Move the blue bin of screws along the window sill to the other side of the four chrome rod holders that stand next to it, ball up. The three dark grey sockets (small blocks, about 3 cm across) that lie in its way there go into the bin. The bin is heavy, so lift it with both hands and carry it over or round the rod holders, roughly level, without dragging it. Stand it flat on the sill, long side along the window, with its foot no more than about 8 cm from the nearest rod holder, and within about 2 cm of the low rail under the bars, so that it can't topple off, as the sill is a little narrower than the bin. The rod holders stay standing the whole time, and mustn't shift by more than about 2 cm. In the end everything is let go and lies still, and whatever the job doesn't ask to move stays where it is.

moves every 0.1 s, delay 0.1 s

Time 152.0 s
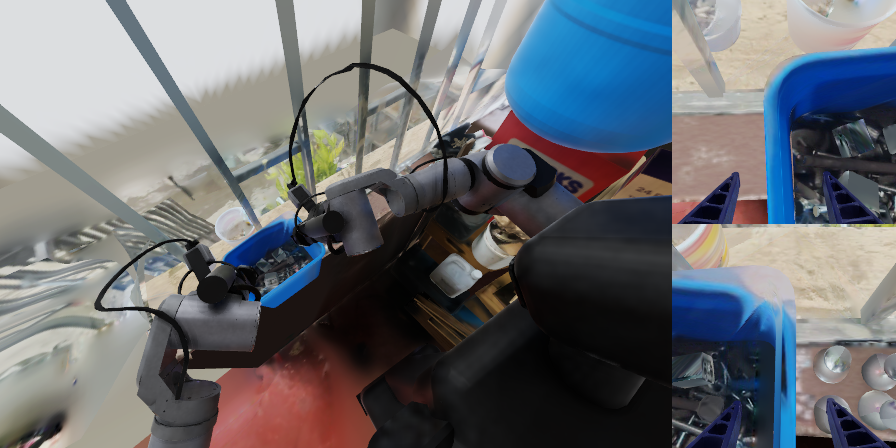C559 R473644334456580540574507567050e565583324 L432645299469580550580493560050e454600203

R497509500 L499508503
R497508501 L498507503
R498506500499499500460 L499505502500500499460
R499502499499499500460 L499502501501500499460
R499501499500500500464 L500500501501500500463
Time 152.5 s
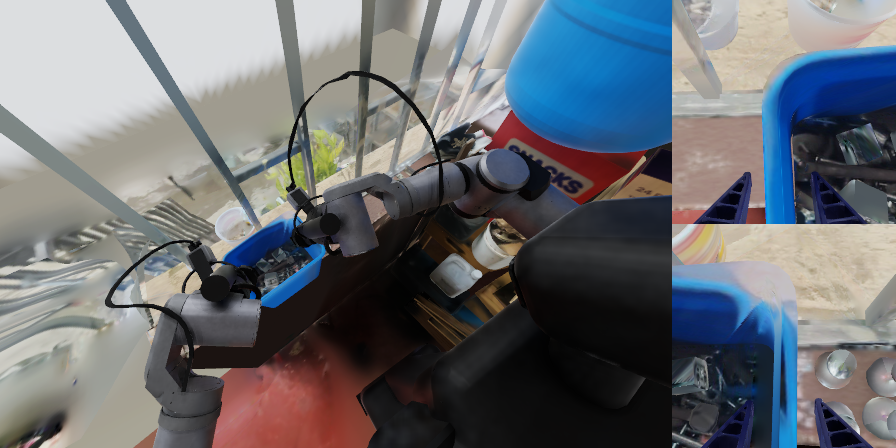C559 R472648335456580540573507567027e564585324 L431648301469581551580493560027e454602204

R499500499500500500483 L500501500500500500482
R500501500500500500494 L499501499499500500494
R500500500500500500494 L499501499499500500494
R500500500500500500494 L499501499500500500493
R500494500 L499494499
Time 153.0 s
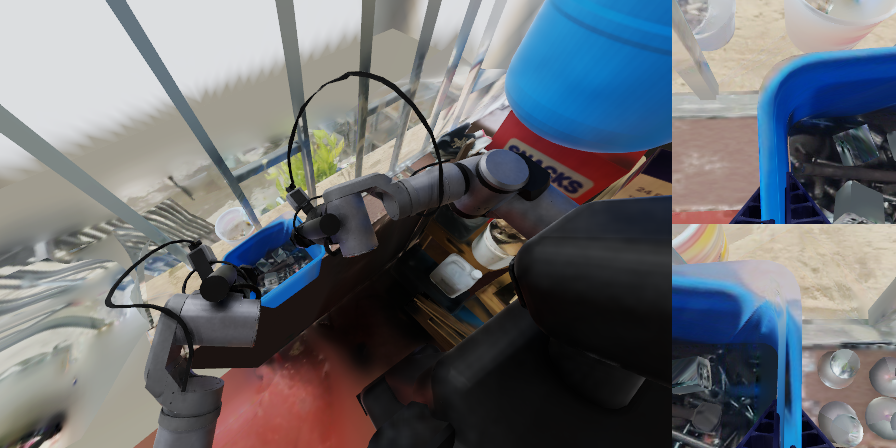C559 R472648335455580539573508567007e564585324 L432648301470580551580492560007e454602204

R500487500 L499488499
R501471499 L500471498
R500454500 L498454499
R500442503501500503494 L498441502503500504493
R502441503 L500440503503500503493
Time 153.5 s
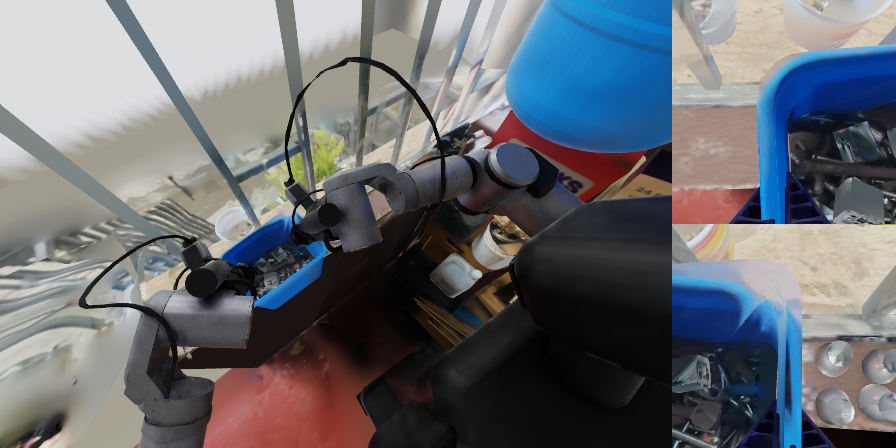C559 R474638332457582538573507568007e565580324 L434639298472583549580492560007e453597205

R515448515 L513448515503500503493
R526455527502501502494e524490521 L524454527503500503493
R519472522e516499516 L519473521
R504487509 L503485508
R498495501 L495492502
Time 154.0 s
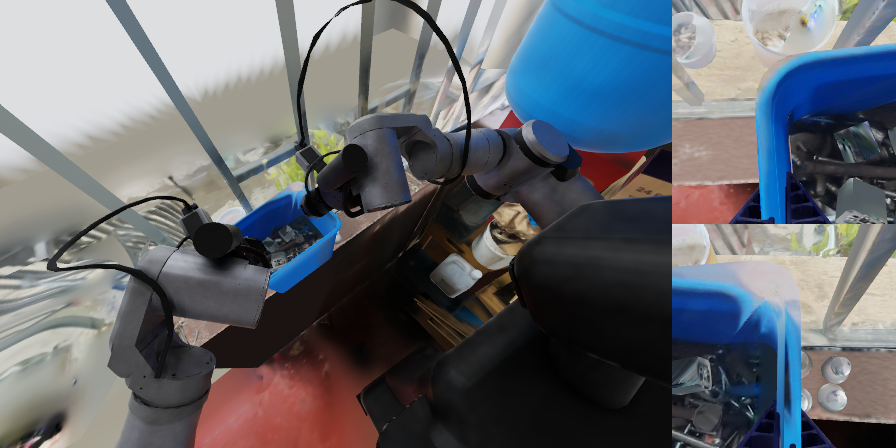C559 R482621339457581539573506568007e571574327 L442622304471582550580492559007e452590214

R498494502 L496492502
R498494502 L496492502
R498493502 L496492502
R498493502 L496491503
R498493502 L495491503
R503493506 L500492506
R507493509 L505492510
R510493512 L508492513
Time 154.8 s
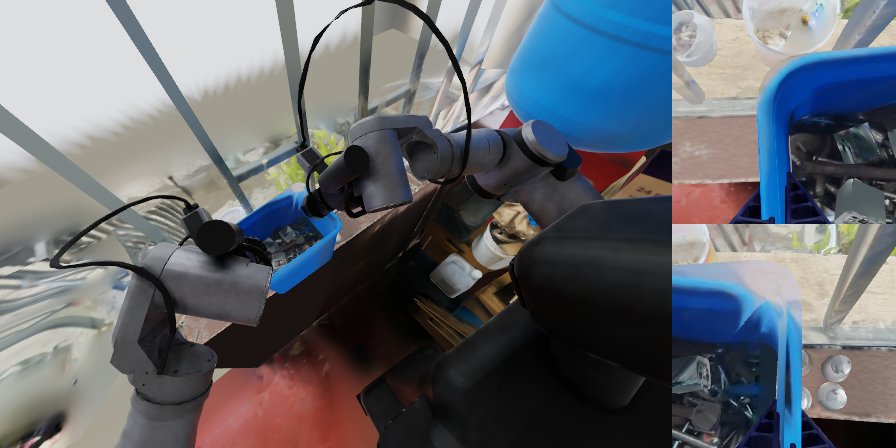C559 R483621339457581539573506568007e572574329 L443622305471582549580493560007e452590215

R510493512 L508492513e500492509
R511493512500501502494 L508492512e500490508
R510493511 L508492511
R510493511 L508492512
R507492509 L505492510
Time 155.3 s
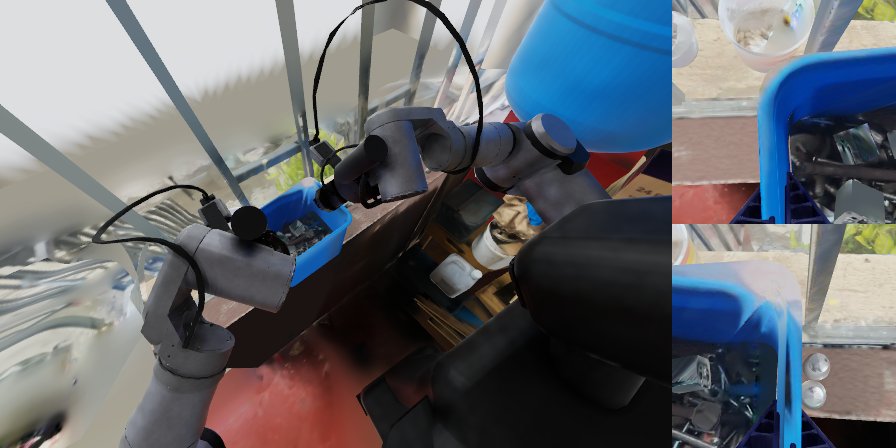C559 R489622344457581539573507568007e578575333 L449622310471582550580493560007e452589220

R507492509 L505492510502501501493e501491505
R509493511 L507492511e501490506
R510492512501501502494 L508492512
R510492512 L508492512
R510492512 L508493512
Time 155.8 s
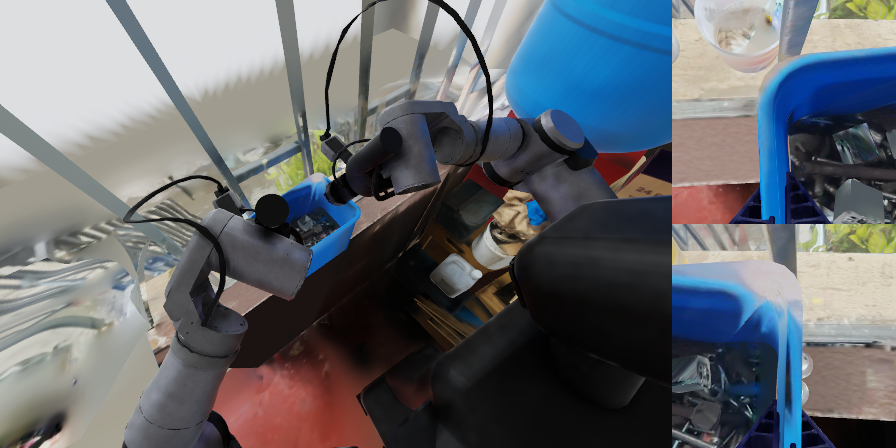C559 R494622348457581539574507567007e583575336 L454622314472582550581492559007e452587225

R510492512 L508493512e502492509
R510492512 L508492512e502489508
R507492509 L505492509
R507492509 L505492509
R508493511501501502494 L506492511
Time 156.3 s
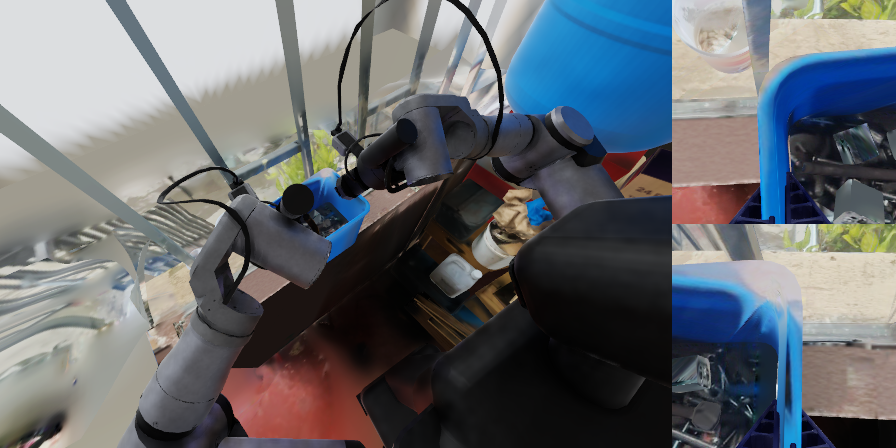C559 R500622352457582539574507567007e589576339 L459622318472582550581492558007e453586231

R510492512 L507492513502500502493
R509492512 L507492512e503490508
R509492512 L508493512e503488507
R509492511 L507492511
R510492512 L508492512502501501493
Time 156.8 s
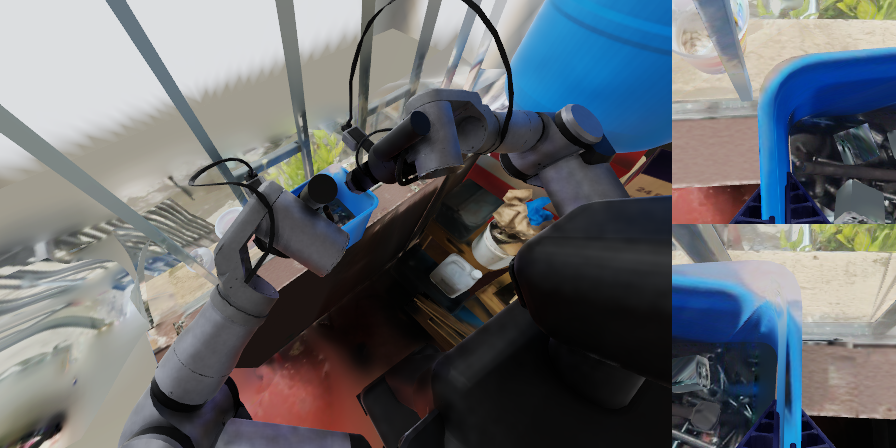C559 R506622356458582539574507567007e594576342 L465623323471582550581493558007e454584237

R507491510 L504492510
R507491510501501502494 L505493510
R508492511 L506493511e504490507
R510492512 L508493512e505488508
R509491512 L507492512
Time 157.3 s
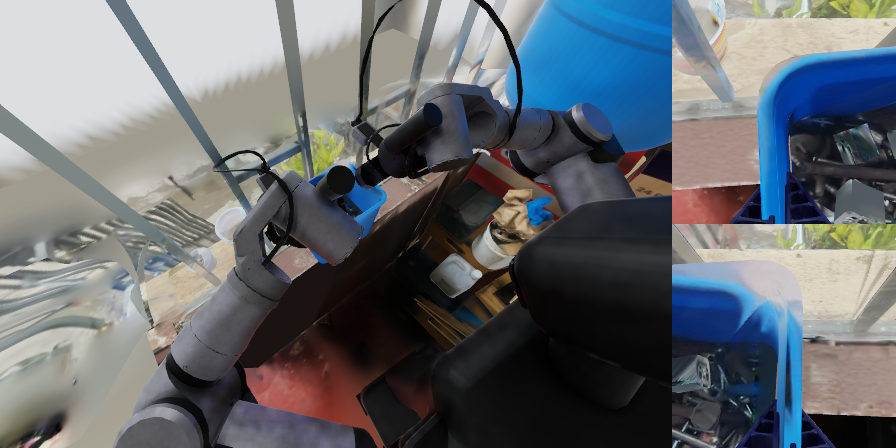C559 R511623360458582539575507566007e600577343 L470623327472582550582493557007e456583242

R509491512 L507492512
R509492512 L507492512
R510492512501501502494 L507492512
R507492510 L505493510e504489504
R507491510501501502494 L505492510e504488504
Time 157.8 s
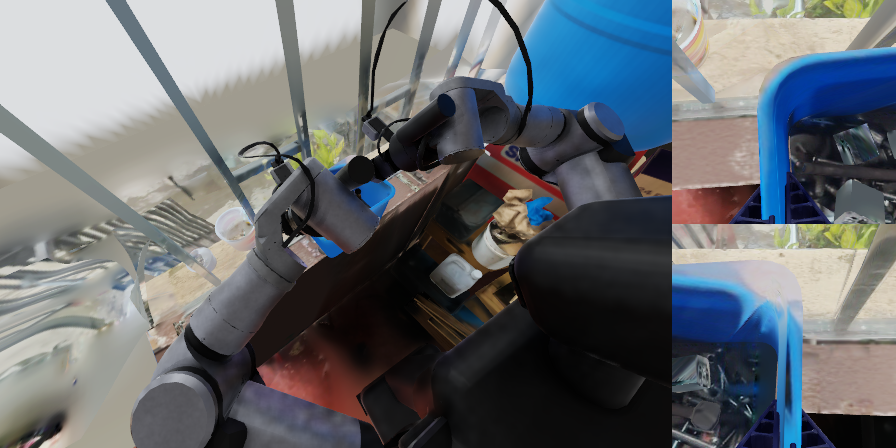C559 R517623364458582539575507566007e606577345 L475623332472582550582493557007e458581248

R508491510501501503494 L506492510
R510491512502501503494 L508492512502500501493
R509491512 L507493512
R509491513e510504502 L507492512
R509491513e510504502 L507492512503500501493e507490507
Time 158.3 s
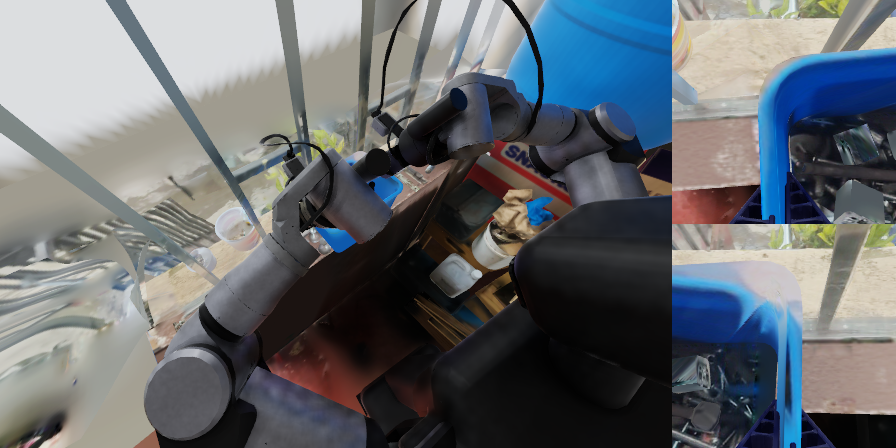C559 R522623368458582540576507565007e611578345 L481623336473582550582493557007e461579253

R509491513 L508492513503500501493e507489507
R507491510 L505492510
R507492510 L505493510
R508491512501501502494 L506493511
R510490513 L508492513
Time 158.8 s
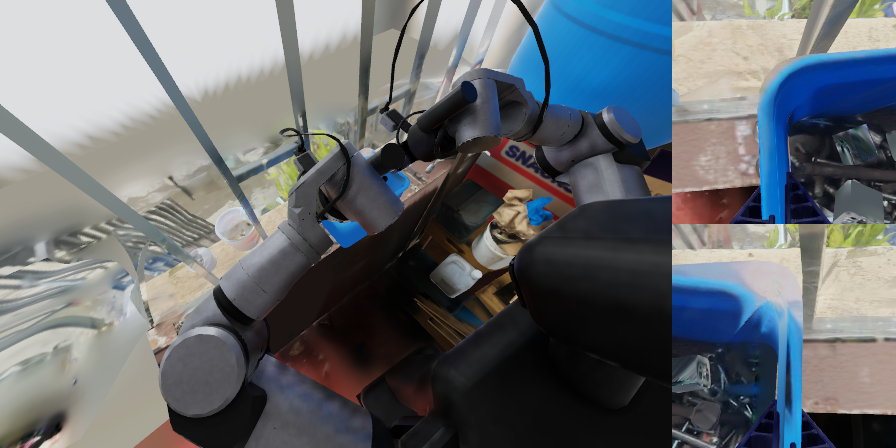C559 R527624372458582540576507565007e616580346 L486623340473582551582492556007e464577257

R510491513 L508492513e509490509
R510491513502501502494 L508492513502500502493e509489508
R509491512502501502494 L507492512
R509491512 L508492512
R506490510501501503494 L505492510
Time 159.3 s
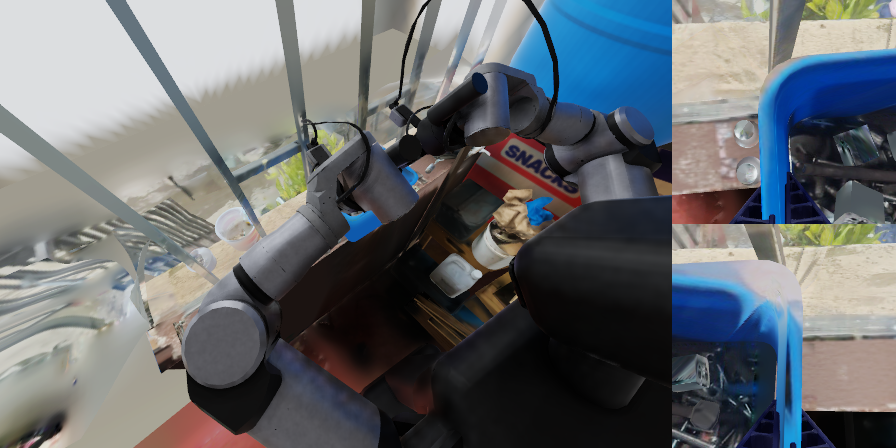C559 R534624376459582540576506564007e621580345 L492624345473582551583493556007e469575262

R506492511501501503494 L505494510
R507494512502501503494 L505496512
R508494514 L507497513
R508494514 L507496513502500500493
R508494514 L507495513e508494506
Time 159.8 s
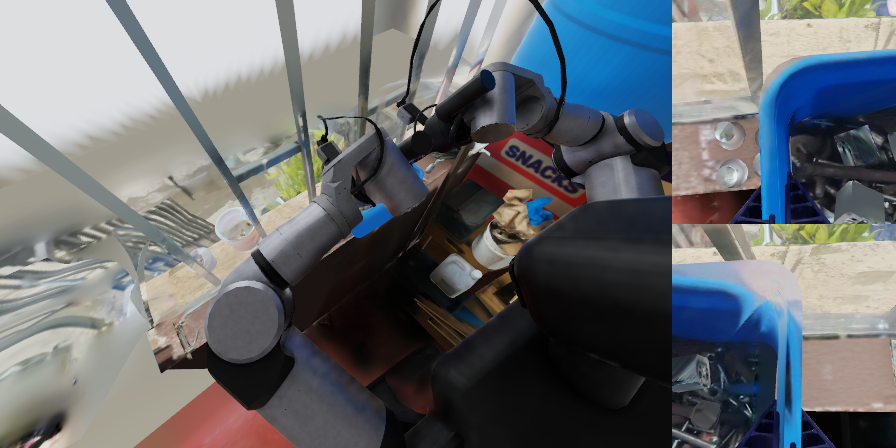C559 R538625380459582540577507564007e626581345 L496625349473582551583493556007e472575267

R508494514 L507496513e509493506
R508494514 L507496513
R505493511 L503495510
R500496510e501505501 L499498509
R498500510e500508501 L497502509
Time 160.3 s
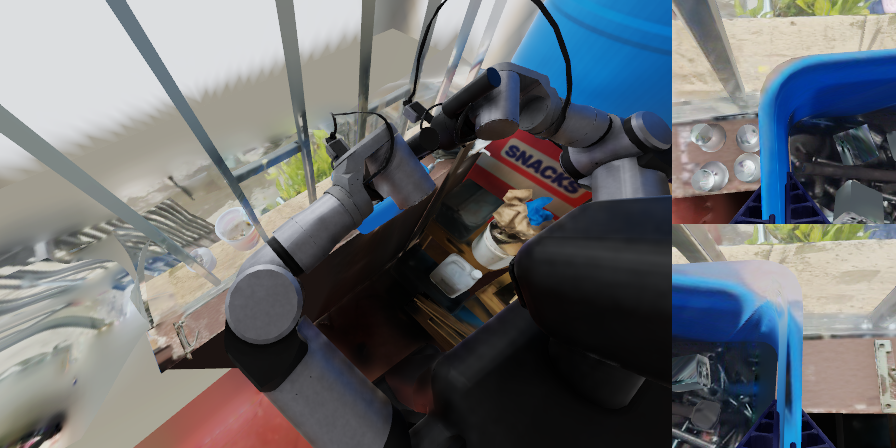C559 R543627384459582540577507564007e630582344 L500627353473582551583493555007e476575271

R498504511 L497506509
R499505510 L497507509
R498504511 L497507510
R498504511 L497507509
R498505510 L497507509
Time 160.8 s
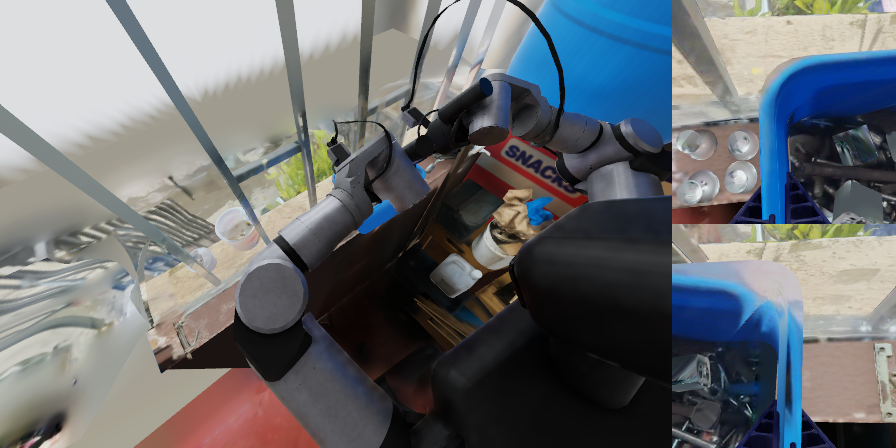C559 R543633387459582540577507564007e631586345 L501633356473582551583493555007e477578272

R498501509 L497503507
R498501507 L497503506
R497501507 L496504505
R497503506 L496505505
R497502506 L496504504
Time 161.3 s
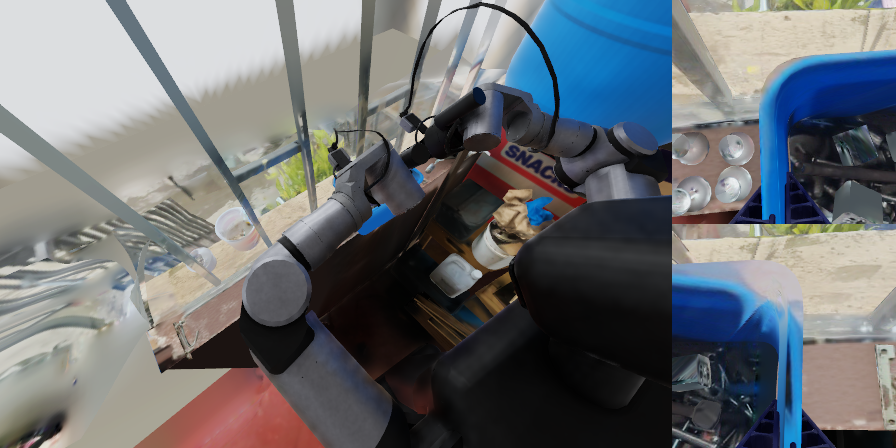C559 R543639389459582540577508564007e631588345 L501639358473582551583493555007e478581274

R497500506 L496503504
R497499506 L496502504
R497499506 L496501504
R497498506 L496500504
R497497506 L496500504
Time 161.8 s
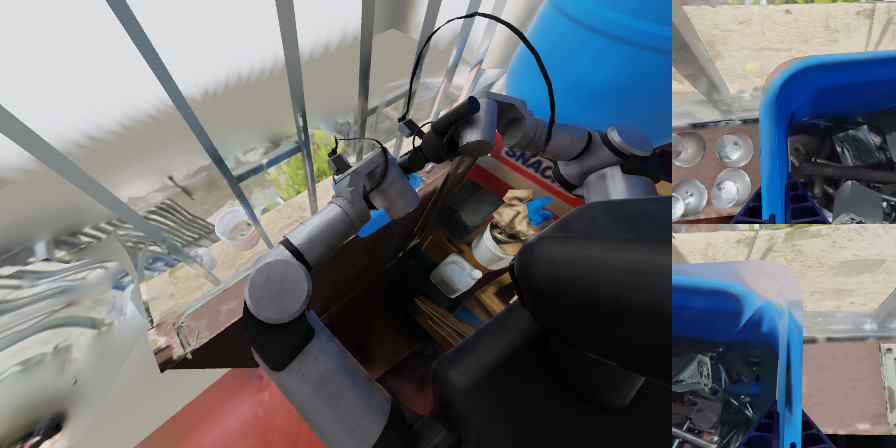C559 R543643389459582540577508564007e632590345 L501643358473582551583493555007e477583274

R497497506 L496499504
R497496506 L496499504
R497496506 L496498504
R497495506 L496498504
R497495506 L496497504
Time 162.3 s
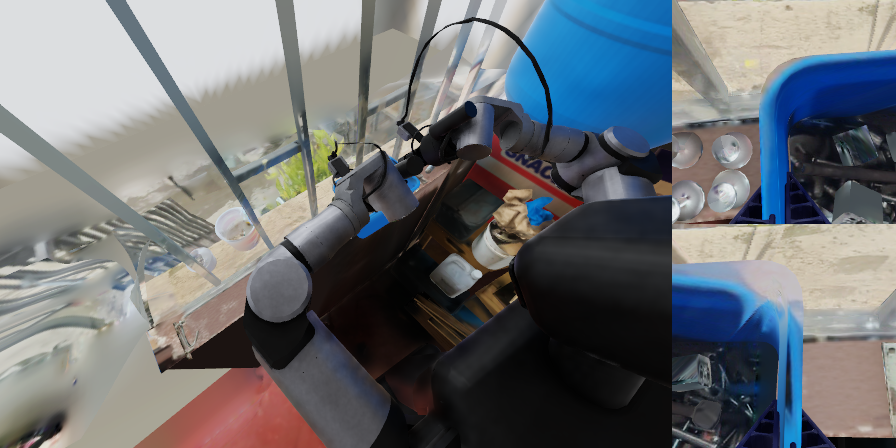C559 R543646390459582540577508564007e632591345 L501645359473582551583493555007e477584274

R497495506 L496497504
R497495506 L496497504
R498494506 L497497504
R498493506 L497496504
R498493505 L497496504
